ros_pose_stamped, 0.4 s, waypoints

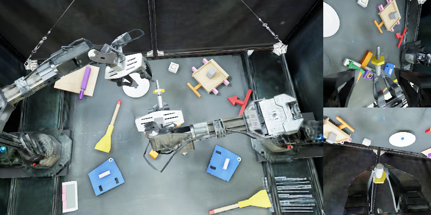R 108 -10 204, 67 -9 -74, -7 98 -18, 16. L 174 41 272, -5 -59 -81, -5 -80 59, 66. Camera -160 -4 981, 32 -1 -95, -7 -100 -1
right_pose: {position: {x: 0.1082, y: -0.0102, z: 0.2043}, orientation: {x: -0.066, y: 0.930, z: -0.074, w: 0.353}}
right_gripper: {position: 0.0157}
left_pose: {position: {x: 0.1743, y: 0.0414, z: 0.2718}, orientation: {x: 0.950, y: -0.033, z: -0.017, w: 0.311}}
left_gripper: {position: 0.0657}

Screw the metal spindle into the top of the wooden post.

right_pose: {position: {x: 0.1121, y: -0.0113, z: 0.2153}, orientation: {x: -0.054, y: 0.930, z: -0.068, w: 0.358}}
right_gripper: {position: 0.0000}
left_pose: {position: {x: 0.1718, y: 0.0313, z: 0.2715}, orientation: {x: 0.947, y: -0.036, z: -0.014, w: 0.320}}
